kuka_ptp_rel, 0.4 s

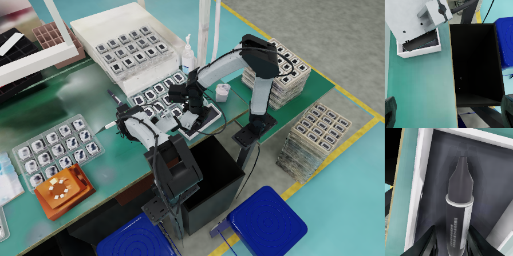R joints 43 96 53 -51 0 -66, 185 -58 28, -4 -5 -100, 95 32 -6, 30. L joints -5 67 43 -68 37 94, 146 115 119, -9 -60 -79, -99 14 0, 97. Camera -261 352 912, 41 -35 -84, -65 -76 0

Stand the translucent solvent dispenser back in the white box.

R: PTP_REL {A1 -10.35, A2 -14.28, A3 0.83, A4 -9.20, A5 -4.86, A6 -1.60}
R: GRIP(34.4)
L: GRIP(98.2)
